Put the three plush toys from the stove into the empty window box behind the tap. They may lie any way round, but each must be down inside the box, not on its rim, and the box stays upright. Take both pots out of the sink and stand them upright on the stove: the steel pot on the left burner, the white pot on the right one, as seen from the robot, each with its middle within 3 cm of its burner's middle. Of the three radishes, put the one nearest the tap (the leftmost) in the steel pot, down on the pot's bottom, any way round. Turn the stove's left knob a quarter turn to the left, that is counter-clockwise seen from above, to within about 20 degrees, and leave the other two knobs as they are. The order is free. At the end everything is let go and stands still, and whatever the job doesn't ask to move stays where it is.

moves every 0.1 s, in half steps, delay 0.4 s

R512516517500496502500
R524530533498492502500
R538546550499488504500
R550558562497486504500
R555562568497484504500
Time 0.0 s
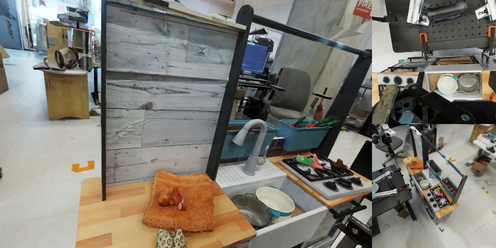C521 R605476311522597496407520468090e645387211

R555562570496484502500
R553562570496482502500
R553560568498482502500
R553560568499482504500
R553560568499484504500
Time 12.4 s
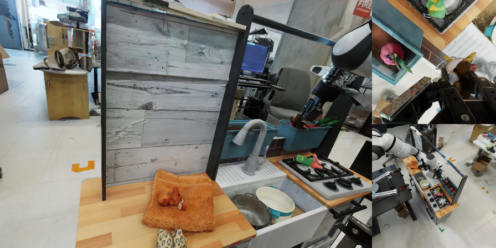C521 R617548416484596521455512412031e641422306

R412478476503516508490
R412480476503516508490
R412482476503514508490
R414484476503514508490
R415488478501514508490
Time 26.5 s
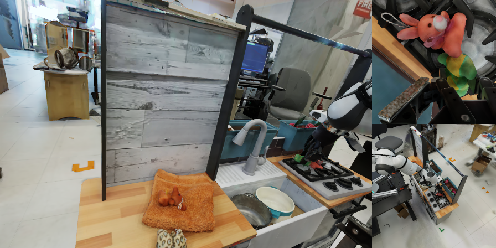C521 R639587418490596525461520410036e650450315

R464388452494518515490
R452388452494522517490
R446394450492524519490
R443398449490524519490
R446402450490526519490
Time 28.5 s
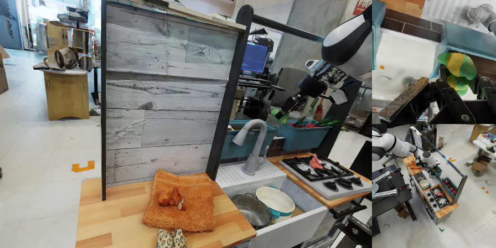C521 R596544417470590530425497434036e641422306

R405516481488524520490
R411524479488524518490
R421530479488522516490
R442526485489518511490
R461532491491514509490
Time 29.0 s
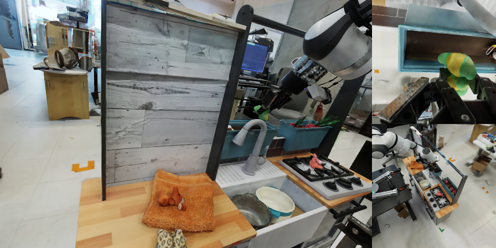C521 R578543416464589529418485444036e634425307

R477534497491512505490
R486534500490510503490
R492528499490508503490
R494526499490508501490
R498522498490506499490
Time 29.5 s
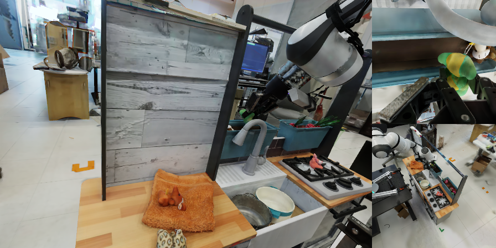C521 R565549412460588527415476453036e629429308

R500520498490504499490
R500520498490504499490
R501520496490504499490
R501520496490504497490
R501514496492504497514
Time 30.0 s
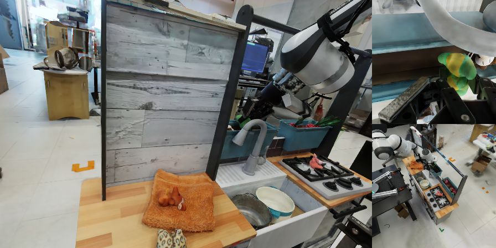C521 R563554412460588526414474455036e627433310

R501508496494504499510
R501502494494502499510
R503500494494502499505
R503500494494502499500
R503500494494502499500
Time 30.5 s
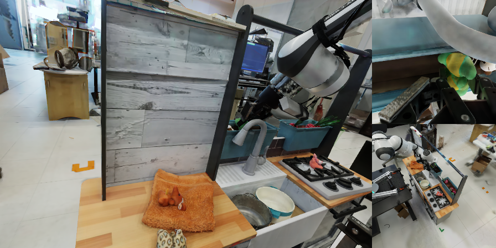C521 R563558413461589524414474456038e626435311

R503500494494502499500
R503500494494502499500
R503500494
R501498496
R501498496
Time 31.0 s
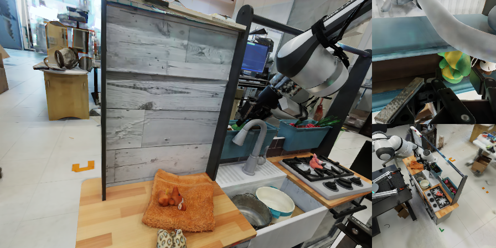C521 R563558413461589524414474456046e626436311

R501498496
R501498496
R501498496
R501498496
R501498496
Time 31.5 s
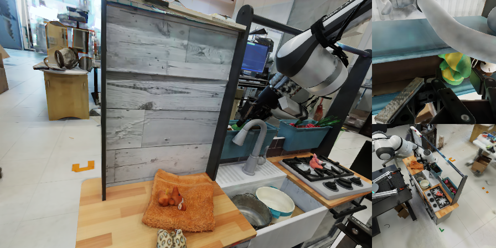C521 R563558412462590522413474457046e625436311

R500496496
R500496496
R500496496
R502496498
R502496498
R502496498
R502496498
R502496498
R504470498504502501500
R506446497511502505500
R526430495511506505500
R545424488508510503500
R572442481500516502500
R590458477494520499500
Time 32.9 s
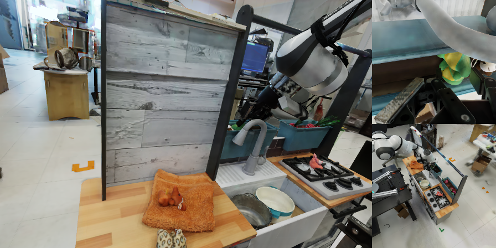C521 R563557413461589523413473458046e625435310

R600480476490524497500
R602494473485524496500
R599506472483524496500
R596510474483526496500
R594514476483526496529
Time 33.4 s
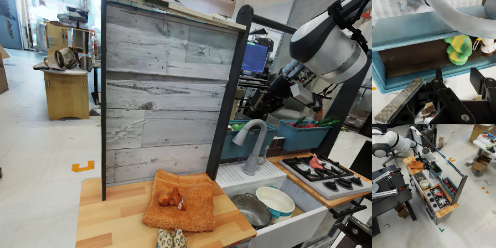C521 R572547414463589528410473466046e629426307

R592516479485526494529
R590518479485526494527
R588522481485526494517
R586524481485526494507
R584526482487526494500
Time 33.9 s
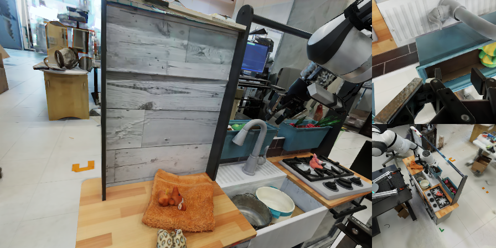C521 R591549412470592525405474484053e632422305

R583528484487526494500
R581530484487526494500
R581534486489526493500
R579538488489526493500
R580542492489526493500
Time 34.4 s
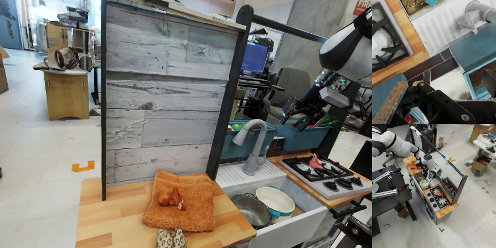C521 R609553411478595521403477504075e634422305

R580548494489526493500
R579550500491526491500
R580552508491526491500
R576554515491526491500
R575554521491526491500
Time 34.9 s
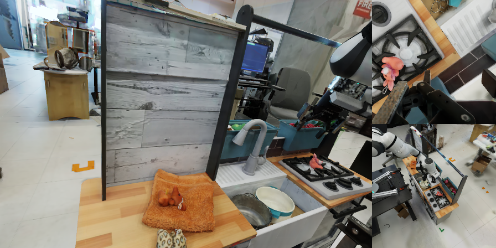C521 R627556409486597518404482523075e635422306

R551548520493518493500
R545546525495516493500
R539546525495514493500
R537544526495514493500
R531542522497510494500
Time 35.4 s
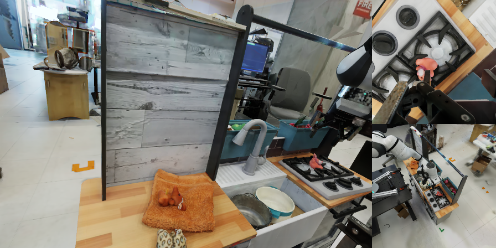C521 R643561409493599514410488541075e636426308

R527540521497506494500
R523538519497506494500
R520536518495504495500
R518534516497504494500
R516534516497502494500
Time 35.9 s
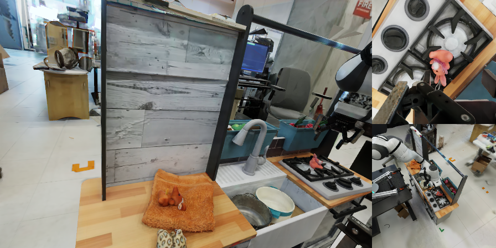C521 R650565412498599512414492551075e636431310

R516536514497502494500
R516536512495502495500
R513534510
R509530507
R505528505
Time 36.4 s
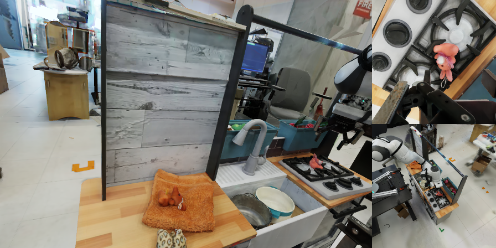C521 R654566414500599512417493555075e636435312

R502528504
R502528502
R502528500
R504526500
R504526500
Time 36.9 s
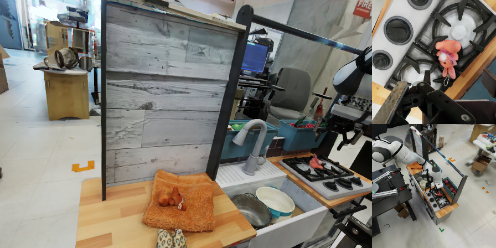C521 R655567415501599511418494557075e636437313

R502526500
R502526500
R502526500
R502526500
R502526500
R502524500
R500518502
R500510502
R499502504
hold
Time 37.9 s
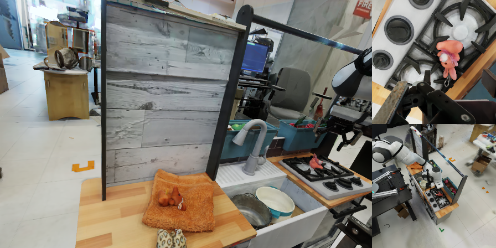C521 R656569415502600510417496556075e636438313

hold
hold
hold
hold
R500524502500492502506
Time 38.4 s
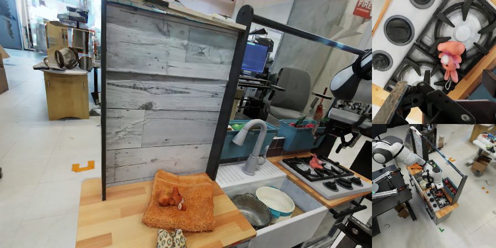C521 R656571416502600509417497556075e636440314

R501548506500486500506
R501548506502486502506
R501556510502486502500
R502554514504486501500
R502548518504486500500
R500542520506488499500
R500536518506490499500
